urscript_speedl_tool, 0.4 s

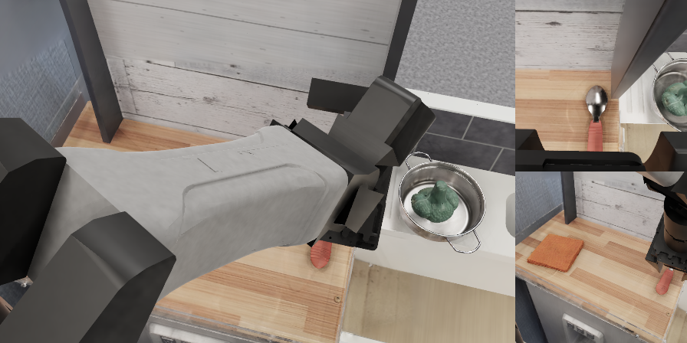R 83 558 306, 15 83 53, 97 -1 -25, 42. Camera 603, 0 82 57, 100 0 0

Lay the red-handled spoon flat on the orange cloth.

speedl(in_tool([-0.023, -0.008, 0.014, 0.01, -0.03, 0.01]), a=5)
rq_move(112)
